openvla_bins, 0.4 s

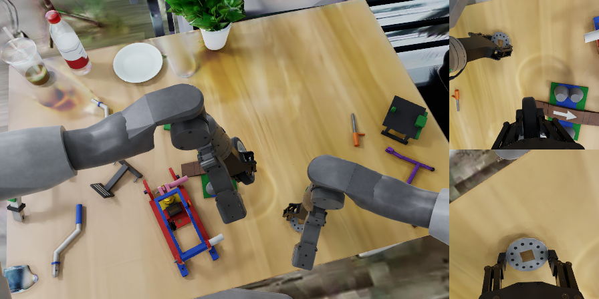R 192 174 866, 0 43 90, -97 -21 10, 58. L 41 56 747, 38 41 83, -90 35 24, 20. Camera 878, 0 -43 -90

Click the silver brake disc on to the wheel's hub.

128 116 105 128 128 128 191 128 128 128 128 128 128 0
